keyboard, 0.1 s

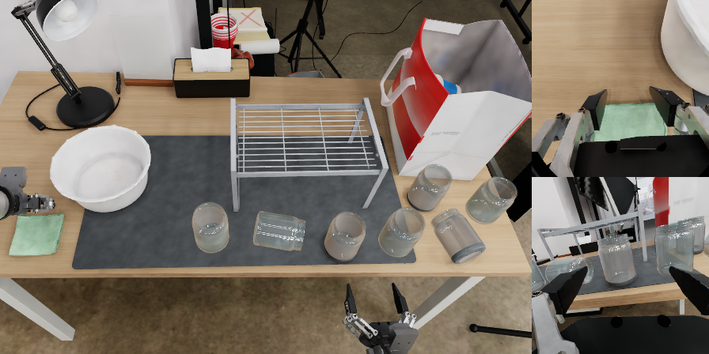R 246 778 299, -10 -4 99, 97 20 11, 101. L -496 830 496, -5 87 50, 99 0 10, 57. Camera 857, 3 81 58, 100 -4 0

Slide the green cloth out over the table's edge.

L> f4 s1 x1
